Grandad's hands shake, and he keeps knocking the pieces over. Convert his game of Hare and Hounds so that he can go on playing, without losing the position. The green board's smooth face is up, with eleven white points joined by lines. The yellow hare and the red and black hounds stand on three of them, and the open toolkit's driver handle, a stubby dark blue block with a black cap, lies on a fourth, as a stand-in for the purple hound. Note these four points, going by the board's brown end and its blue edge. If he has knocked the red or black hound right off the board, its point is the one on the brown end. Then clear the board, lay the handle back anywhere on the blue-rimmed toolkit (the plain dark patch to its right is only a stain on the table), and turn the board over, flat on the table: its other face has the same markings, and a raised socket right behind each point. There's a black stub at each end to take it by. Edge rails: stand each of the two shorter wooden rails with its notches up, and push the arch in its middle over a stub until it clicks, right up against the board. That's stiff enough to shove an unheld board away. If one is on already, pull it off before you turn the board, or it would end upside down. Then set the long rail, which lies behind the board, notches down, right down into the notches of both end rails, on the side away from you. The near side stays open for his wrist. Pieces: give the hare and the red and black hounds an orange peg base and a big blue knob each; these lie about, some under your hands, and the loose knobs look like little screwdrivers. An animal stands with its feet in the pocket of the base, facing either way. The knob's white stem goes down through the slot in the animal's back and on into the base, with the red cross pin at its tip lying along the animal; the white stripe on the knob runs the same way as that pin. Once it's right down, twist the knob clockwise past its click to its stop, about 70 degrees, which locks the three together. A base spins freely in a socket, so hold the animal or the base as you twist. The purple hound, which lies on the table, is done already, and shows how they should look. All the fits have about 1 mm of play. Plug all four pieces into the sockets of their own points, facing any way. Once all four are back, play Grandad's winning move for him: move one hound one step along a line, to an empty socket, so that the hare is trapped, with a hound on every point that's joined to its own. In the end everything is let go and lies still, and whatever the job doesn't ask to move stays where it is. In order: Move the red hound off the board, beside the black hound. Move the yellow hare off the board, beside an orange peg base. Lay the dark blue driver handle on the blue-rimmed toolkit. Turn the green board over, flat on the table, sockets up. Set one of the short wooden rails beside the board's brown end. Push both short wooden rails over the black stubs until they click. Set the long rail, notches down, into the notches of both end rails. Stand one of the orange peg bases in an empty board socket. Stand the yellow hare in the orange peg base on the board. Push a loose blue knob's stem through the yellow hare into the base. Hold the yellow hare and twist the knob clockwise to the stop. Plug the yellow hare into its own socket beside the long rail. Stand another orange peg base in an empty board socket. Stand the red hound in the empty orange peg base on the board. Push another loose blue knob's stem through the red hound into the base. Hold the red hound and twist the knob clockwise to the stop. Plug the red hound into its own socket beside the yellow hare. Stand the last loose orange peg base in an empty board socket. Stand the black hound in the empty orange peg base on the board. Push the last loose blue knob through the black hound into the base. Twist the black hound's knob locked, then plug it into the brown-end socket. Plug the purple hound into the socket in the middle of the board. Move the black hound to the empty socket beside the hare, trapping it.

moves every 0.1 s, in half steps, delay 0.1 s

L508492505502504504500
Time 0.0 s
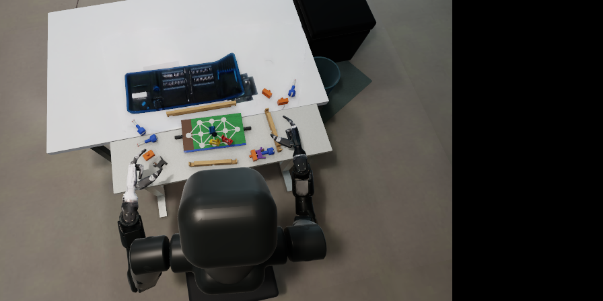C571 R557772372417506556554485583086e577770266 L431746326578503563439477576086e424770223

R496498500 L515480509502508506500
R496498500 L531494520503516512500
L546508527507524519500
R496498502 L563526539506528524493
R496498502 L575534545506532530493
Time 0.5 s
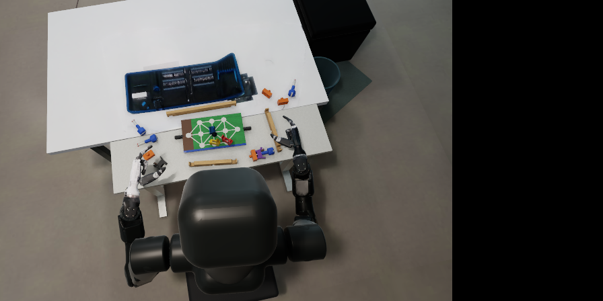C571 R557772372417506556554485583086e577770266 L437747329583510555450469581086e421770228

L587534548506534534482
L589532550505534538485
L593530551503532540480
L593526551503530542485
L595520549501528542480
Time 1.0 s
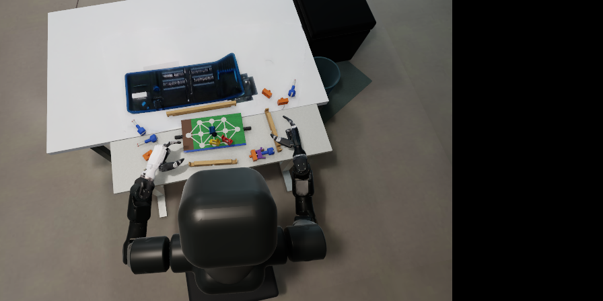C571 R557772372417506556554485583086e577770266 L460758342585542531489456589052e417769249

L597518549499526542486
L597512547499526542500
L597508545497526544500
L599506543495524544500e554482622
L601502543495524544500e574478619
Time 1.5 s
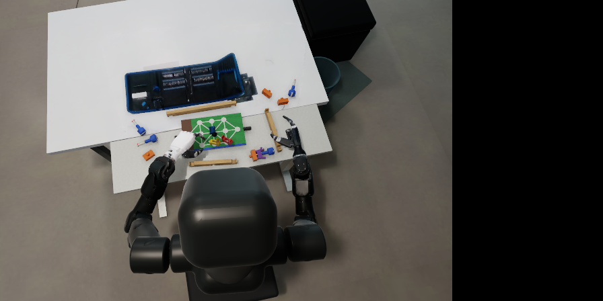C571 R557772372417506556554485583086e577770266 L477766351567573514521463591038e419766272

L605500541491522537500
L604500539491522539500
L584508530494518532500e577470578
L569512519496514522500e571486545
L542510505495508508500
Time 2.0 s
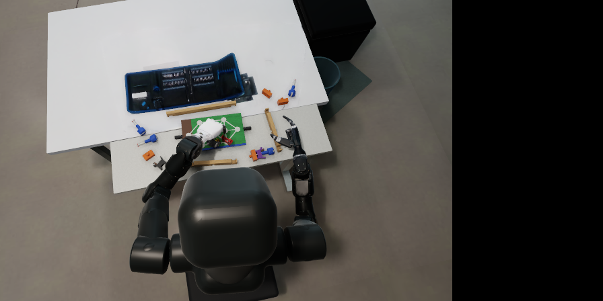C571 R557772372417506556554485583086e577770266 L497770360540592500543482588038e435760295

L520502499
L506500498
L504500498
L504500498
hold
L504516496
L504532494
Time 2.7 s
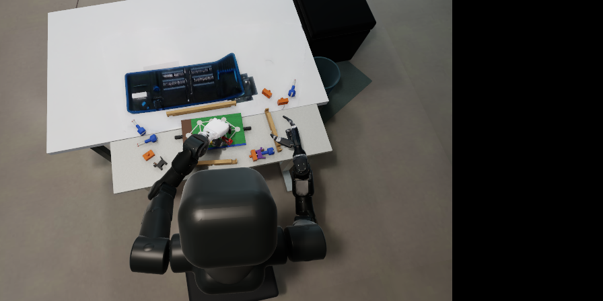C571 R557772372417506556554485583086e577770266 L501772361538593497546484587038e440760296

L504540494
L502544494498502502500
L504534494e518518477
L504526494e519518479
L508510499500498496491
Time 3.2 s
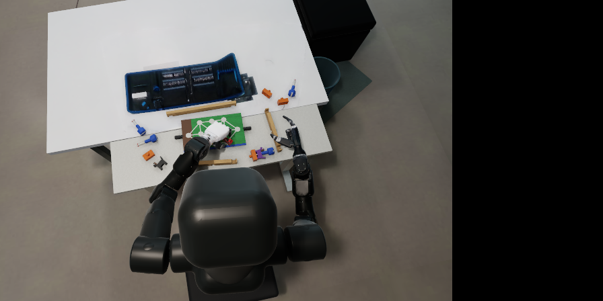C571 R557772372417506556554485583086e577770266 L501780360536593497548485587038e441762293

L504502502500498498491
L502496506500500498470
L502498506500500498474
L502498504500500500490
L502496502502500500490
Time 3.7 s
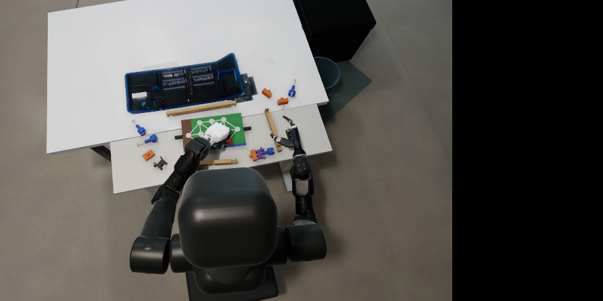C571 R557772372417506556554485583086e577770266 L502781360537593496547485587014e442763292

L504496500502500498490
hold
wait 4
L498482498
L496464496
L487448479496498494490
